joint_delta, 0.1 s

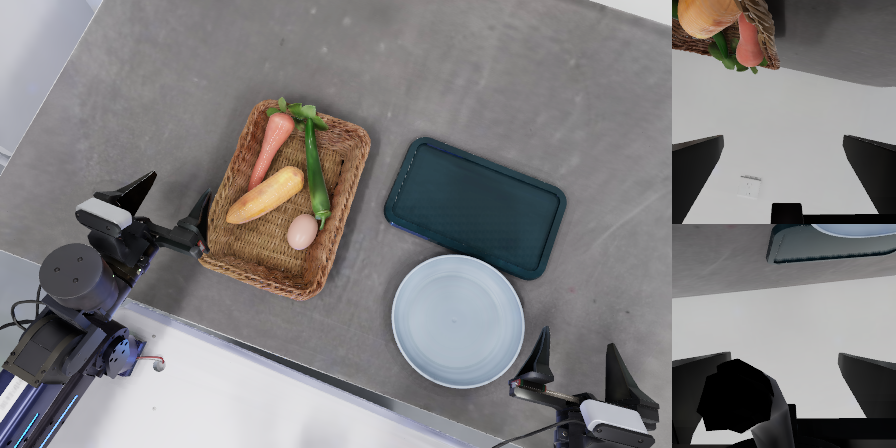R joints -2 6 3 -9 -11 4, 241 -275 144, 96 16 -25, -14 98 12, 85. L joints -7 7 4 -11 -4 -14, 240 282 139, 96 -4 -27, -2 98 -21, 87. Camera 127 0 776, 22 10 -97, 37 -93 -1

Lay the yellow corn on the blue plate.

R408598560449386472492 L447620561491459534500
